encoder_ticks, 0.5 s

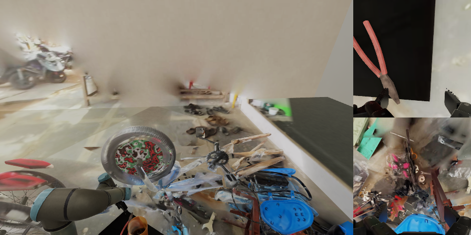R joints 45 -126 111 -95 -71 -42, 374 -362 432, 45 1 -89, -2 100 1, 88. L joints 124 -81 126 -130 -109 39, 312 578 48, 9 -31 -95, 6 95 -31, 85. Camera -113 -180 1201, 73 50 -46, 57 -82 0
2565,613,3309,971,1238,1576,88,3464,1131,3485,573,813,2486,85

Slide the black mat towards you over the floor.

2565,613,3309,971,1238,1576,88,3524,1051,3481,672,821,2549,86
